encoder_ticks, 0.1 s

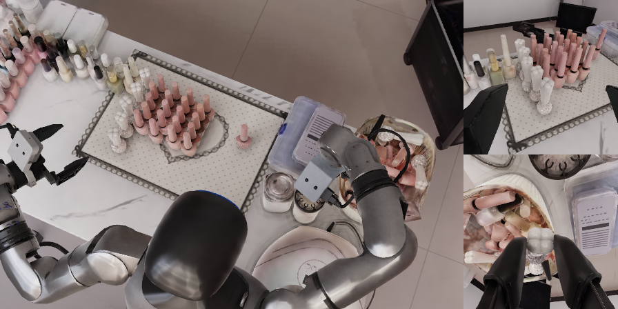R joints -125 -62 109 6 8 -28 76, 308 -138 166, 13 -13 -98, 37 93 -7, 22. L joints 21 41 66 1 -36 21 -82, 166 343 160, 86 -46 -23, -47 -88 4, 82. Camera -163 -116 1320, 34 14 -93, 38 -93 0
622,1345,3285,2115,2144,1725,2912,22,2291,2511,2795,2054,1641,2284,1112,82

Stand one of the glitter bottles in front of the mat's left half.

607,1452,3244,2071,2201,1845,2888,0,2291,2511,2795,2054,1641,2284,1112,82
